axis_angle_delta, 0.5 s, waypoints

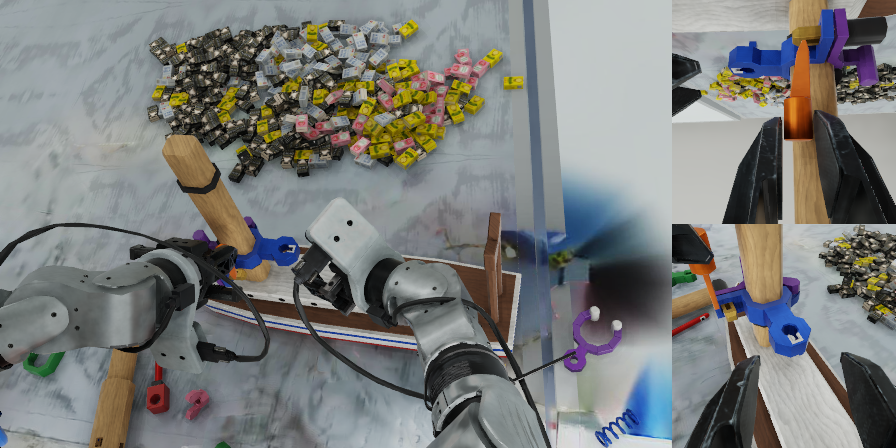R 354 7 124, 48 81 -33, 86 -51 0, 43. L 330 89 164, 70 -6 -71, 11 99 2, 15. Camera 0 -198 717, 53 25 -81, 14 -97 -21

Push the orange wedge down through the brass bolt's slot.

right rotation: -0.89 -0.08 0.44 0.1; gripper: 4.4
left position: 1.2 0.6 1.3; rotation: -0.11 -0.88 0.47 1.8; gripper: 0.0
